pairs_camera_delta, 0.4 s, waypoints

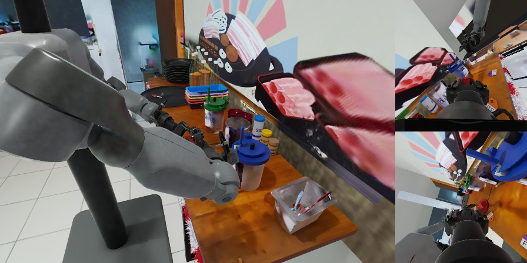R -10 3 740, -21 -40 89, 32 83 45, 41. L -5 41 835, 77 44 -46, -56 81 -16, 26. Camera 590, -1 -85 -53

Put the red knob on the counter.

R: rotation rx=-0.1 ry=+0.0 rz=-0.1 grip=+1 | L: position x=+30 y=+28 z=-16 rotation rx=-12.5 ry=-13.0 rz=+17.4 grip=-26
